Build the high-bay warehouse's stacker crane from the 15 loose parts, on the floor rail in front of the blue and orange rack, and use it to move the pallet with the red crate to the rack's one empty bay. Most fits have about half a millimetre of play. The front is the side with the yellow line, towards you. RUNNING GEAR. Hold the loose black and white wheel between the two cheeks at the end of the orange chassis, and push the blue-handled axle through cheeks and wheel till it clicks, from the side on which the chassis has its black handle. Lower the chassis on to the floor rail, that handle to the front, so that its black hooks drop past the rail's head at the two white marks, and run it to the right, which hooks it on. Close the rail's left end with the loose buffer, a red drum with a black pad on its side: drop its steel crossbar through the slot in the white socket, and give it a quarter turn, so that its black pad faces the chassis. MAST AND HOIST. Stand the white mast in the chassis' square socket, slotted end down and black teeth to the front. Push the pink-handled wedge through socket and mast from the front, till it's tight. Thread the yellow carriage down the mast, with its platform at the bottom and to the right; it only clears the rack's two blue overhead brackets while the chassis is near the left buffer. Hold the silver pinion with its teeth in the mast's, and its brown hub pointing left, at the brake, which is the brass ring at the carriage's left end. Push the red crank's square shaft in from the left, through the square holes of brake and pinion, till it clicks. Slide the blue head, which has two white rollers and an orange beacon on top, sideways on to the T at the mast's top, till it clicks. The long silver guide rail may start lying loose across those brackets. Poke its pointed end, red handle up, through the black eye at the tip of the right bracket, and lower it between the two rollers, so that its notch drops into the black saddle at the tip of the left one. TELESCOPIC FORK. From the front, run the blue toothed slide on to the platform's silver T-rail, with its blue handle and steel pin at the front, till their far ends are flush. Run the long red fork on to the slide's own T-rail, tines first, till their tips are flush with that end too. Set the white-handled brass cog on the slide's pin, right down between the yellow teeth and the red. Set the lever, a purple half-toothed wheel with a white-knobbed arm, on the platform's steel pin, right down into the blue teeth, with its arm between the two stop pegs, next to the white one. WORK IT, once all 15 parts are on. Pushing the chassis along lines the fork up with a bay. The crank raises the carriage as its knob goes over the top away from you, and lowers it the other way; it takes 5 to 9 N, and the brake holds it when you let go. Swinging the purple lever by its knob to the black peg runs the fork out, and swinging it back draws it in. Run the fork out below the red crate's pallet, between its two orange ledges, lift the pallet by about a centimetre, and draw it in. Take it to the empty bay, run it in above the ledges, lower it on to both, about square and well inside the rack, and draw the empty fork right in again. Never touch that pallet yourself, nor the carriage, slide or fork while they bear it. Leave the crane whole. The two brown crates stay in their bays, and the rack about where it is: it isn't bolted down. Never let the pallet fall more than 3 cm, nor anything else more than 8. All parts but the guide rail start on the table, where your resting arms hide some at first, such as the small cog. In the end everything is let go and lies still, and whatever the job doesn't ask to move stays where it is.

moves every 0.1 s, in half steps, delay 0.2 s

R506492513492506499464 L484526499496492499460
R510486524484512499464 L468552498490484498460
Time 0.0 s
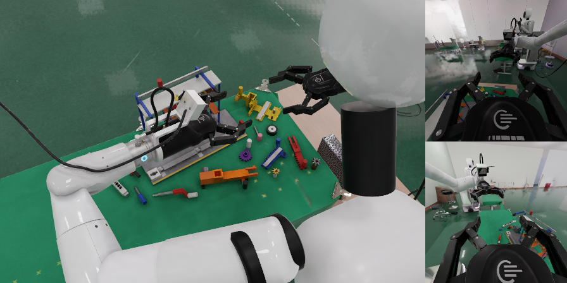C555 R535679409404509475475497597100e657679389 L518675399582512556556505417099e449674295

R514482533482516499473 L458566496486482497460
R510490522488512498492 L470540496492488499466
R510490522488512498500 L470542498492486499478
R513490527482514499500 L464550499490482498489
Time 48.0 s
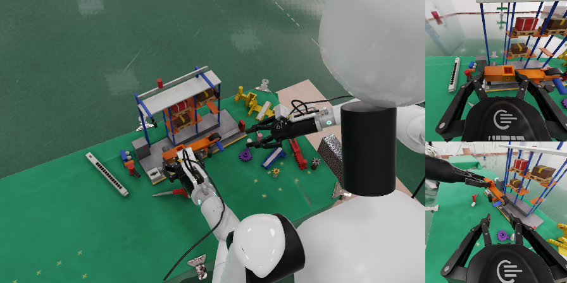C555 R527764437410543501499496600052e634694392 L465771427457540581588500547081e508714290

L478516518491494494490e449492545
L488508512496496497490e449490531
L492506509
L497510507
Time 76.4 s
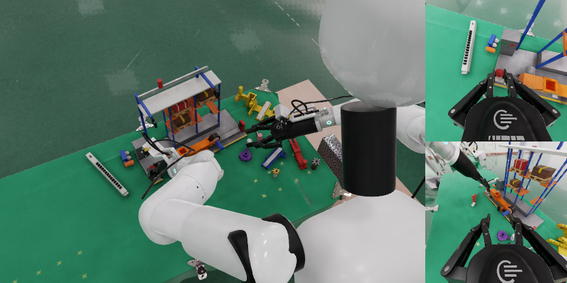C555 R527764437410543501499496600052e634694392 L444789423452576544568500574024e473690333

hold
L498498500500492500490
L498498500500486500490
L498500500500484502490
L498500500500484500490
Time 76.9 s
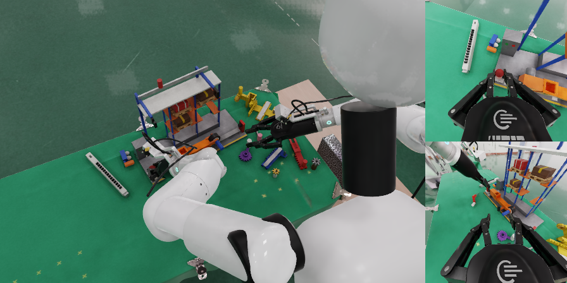C555 R527764437410543501499496600052e634694392 L444789423450576542564500577024e475691335

L498498500500490500490
hold
hold
hold
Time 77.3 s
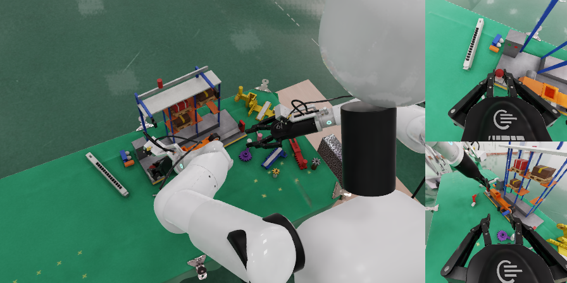C555 R527764437410543501499496600052e634694392 L444789423446576538558500582024e480691339

hold
L498500500500500500514
L500500500500500500512
L500500502500500500510
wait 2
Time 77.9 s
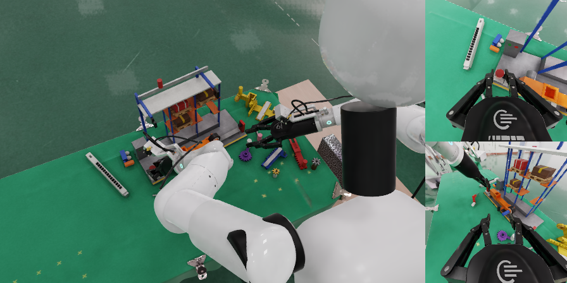C555 R527764437410543501499496600052e634694392 L444789423446576537557500582033e480691339

L504500501
hold
L514480488
L525460476
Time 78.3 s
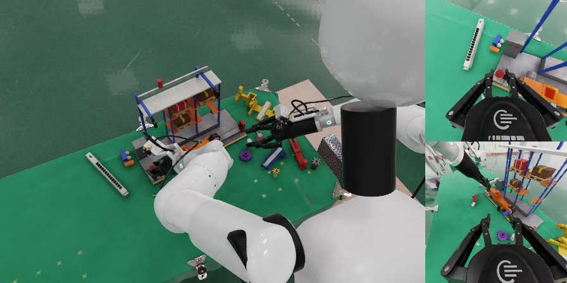C555 R527764437410543501499496600052e634694392 L444788423446576538557500582034e480691339

L494450464508498514506
L452448452515496527506
L431470442514500533500
L434486453515504529500
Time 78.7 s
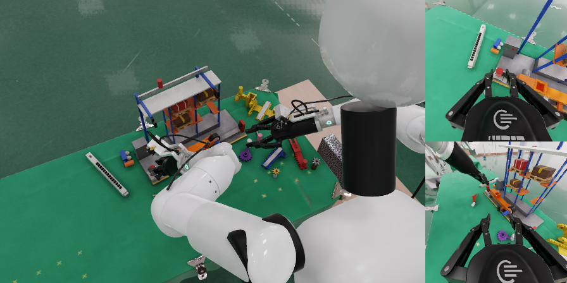C555 R527764437410543501499496600052e634694392 L445781419442571540557499582037e478692336

L448496464512504523500
L455520469510510514500
L460540476508514510500
L455552467504514509500
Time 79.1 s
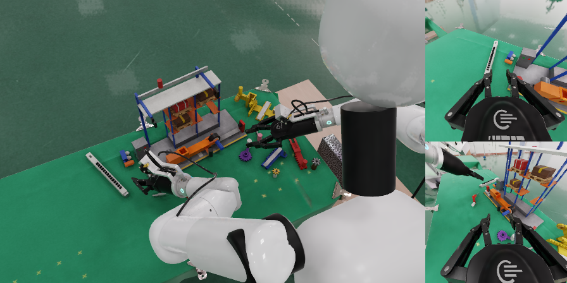C555 R527764437410543501499496600052e634694392 L434779410432556548558501582039e477698324

L475534481503512507500
L482528486503510505500
L483526491505510505500
L482528486501508504500
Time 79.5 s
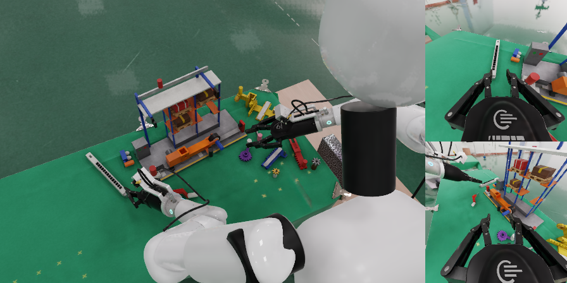C555 R527764437410543501499496600052e634694392 L427787405434550555564500577039e475701314

L488522490501508504500
L491516494502506502500
L493516493500506502500
L494512497
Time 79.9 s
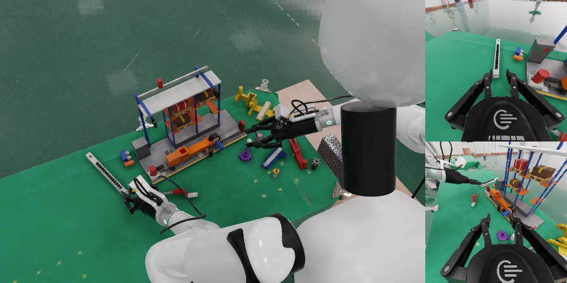C555 R527764437410543501499496600052e634694392 L424792403435547560567500574039e476702311

L493512495502504502500
L493512495
L499514496500506502500
L502508500
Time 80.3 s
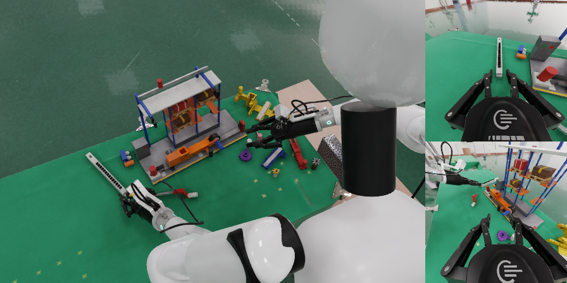C555 R527764437410543501499496600052e634694392 L422794402436546561569499573039e477703310

L502504500
L504500503
hold
hold
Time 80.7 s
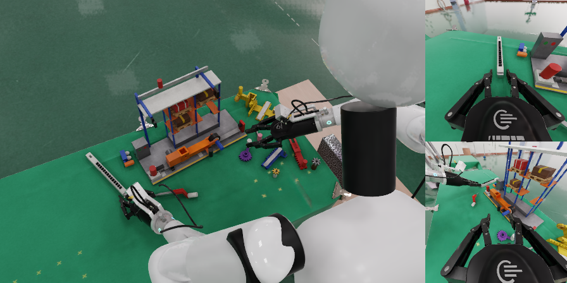C555 R527764437410543501499496600052e634694392 L422795401437546562570500571039e478703310

hold
L489510516
L476522530
L476520532
L487516526
L495508513500502500460
L499502506500502502460
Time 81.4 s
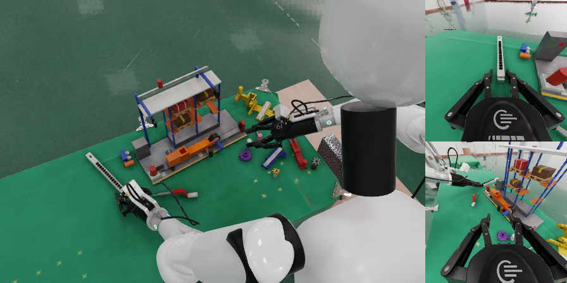C555 R527764437410543501499496600052e634694392 L417799406437546562570500571039e482705314

L502500502500500500472
L502502500500500500481
L500502498500500500481
L500502498500500500481
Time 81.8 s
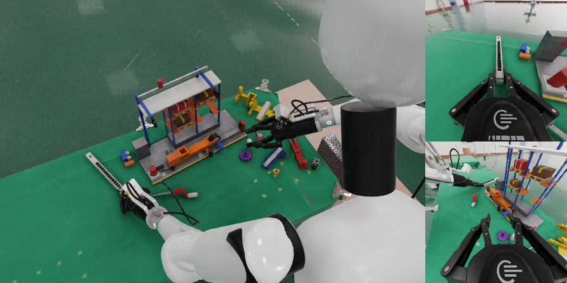C555 R527764437410543501499496600052e634694392 L417799407437545563571500571020e483705316

L500488498
L500474498
L492444499
L484420497
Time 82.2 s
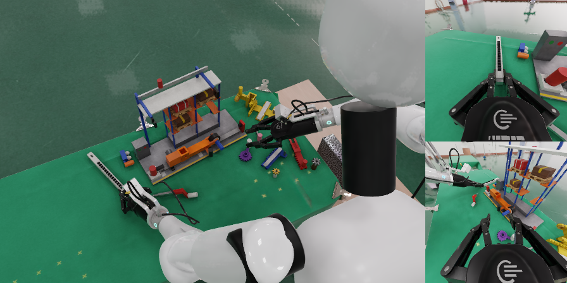C555 R527764437410543501499496600052e634694392 L419799407438546563571500570020e481704315

L482442497
L483478495
L491498496
L494496501
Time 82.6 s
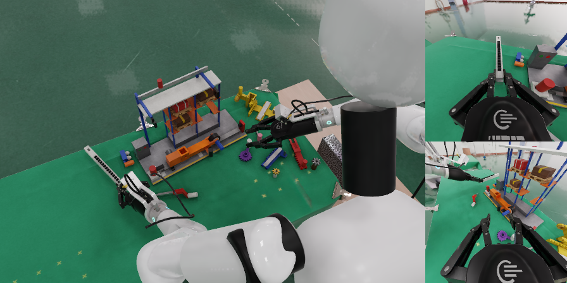C555 R527764437410543501499496600052e634694392 L418789407438546563571500570020e472699310

L496496501
L496496501
L496496501
L496498499
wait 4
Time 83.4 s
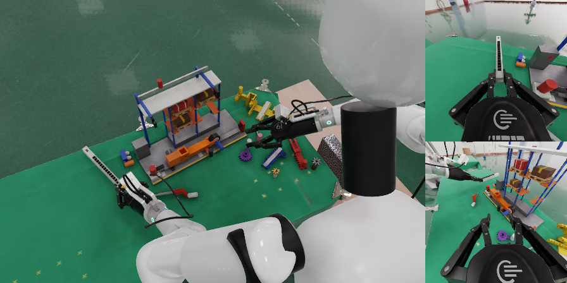C555 R527764437410543501499496600052e634694392 L417788407437546563571500571020e471699310

L479464525497514506490
L459430547494528511490
L443402556493534517490
L452406548491536517490
L471408543491536517490
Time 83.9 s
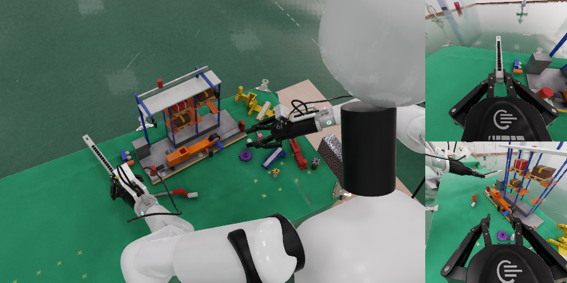C555 R527764437410543501499496600052e634694392 L412779413443544569579505561020e463692308

L475406538490536519490
L487406534489534516490
L492404531489534516490
L500400531488534518490
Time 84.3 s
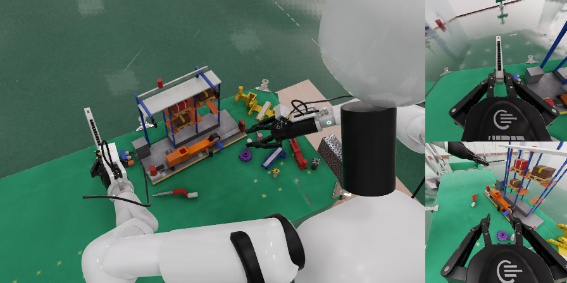C555 R527764437410543501499496600052e634694392 L407761422457543579590519539020e450675304

L505402527488534520490
L513400527488532518490
L516400523488532518490
L523396521488532518490
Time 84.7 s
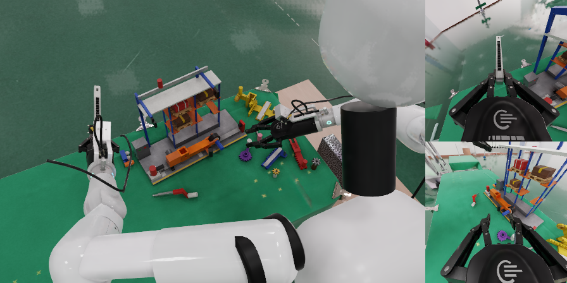C555 R527764437410543501499496600052e634694392 L407741429471545584593533515020e443659299

L527394517488532520490
L536392517488532520490
L540390516490532521490
L549394509490532519490
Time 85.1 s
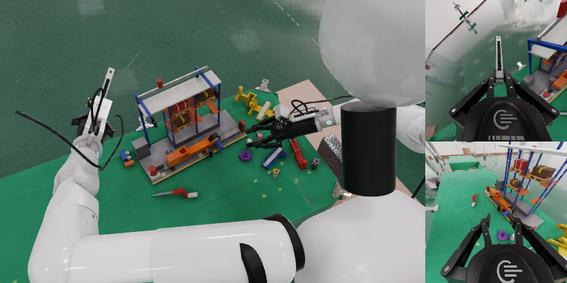C555 R527764437410543501499496600052e634694392 L412720433484549585588546491020e441648295

L556398506491532517490
L567404502493532517490
L577406502495532517490
L588418496494536519490
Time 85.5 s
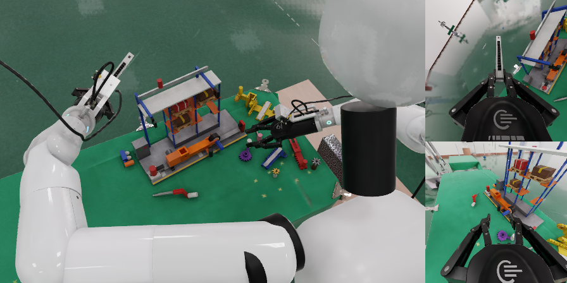C555 R527764437410543501499496600052e634694392 L421699434496554584577556468020e441640295

L591424495494536519490
L585444492493532515490
L577456492495528513490
L565470492496522511490
